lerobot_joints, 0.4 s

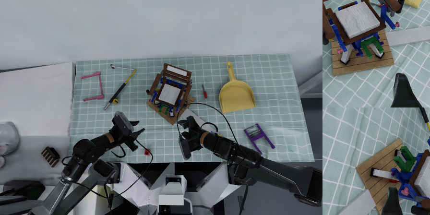R joints 64 59 -46 -17 36 -45, 167 -46 242, 44 55 -71, 72 26 65, 50. L joints -32 42 -45 -21 50 27, 163 129 289, 47 -61 -63, -80 -60 -1, 31. Camera 0 -11 1062, 30 6 -95, 1 -100 -6
{"right_j1.pos": 63.9, "right_j2.pos": 58.6, "right_j3.pos": -45.8, "right_j4.pos": -16.7, "right_j5.pos": 36.3, "right_j6.pos": -44.7, "right_grip.pos": 50, "left_j1.pos": -31.6, "left_j2.pos": 42.5, "left_j3.pos": -45.4, "left_j4.pos": -20.9, "left_j5.pos": 50.0, "left_j6.pos": 26.9, "left_grip.pos": 32}

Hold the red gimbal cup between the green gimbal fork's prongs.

{"right_j1.pos": 65.1, "right_j2.pos": 60.2, "right_j3.pos": -39.1, "right_j4.pos": -6.2, "right_j5.pos": 17.8, "right_j6.pos": -35.1, "right_grip.pos": 51, "left_j1.pos": -31.5, "left_j2.pos": 42.8, "left_j3.pos": -44.8, "left_j4.pos": -20.2, "left_j5.pos": 49.6, "left_j6.pos": 25.7, "left_grip.pos": 32}
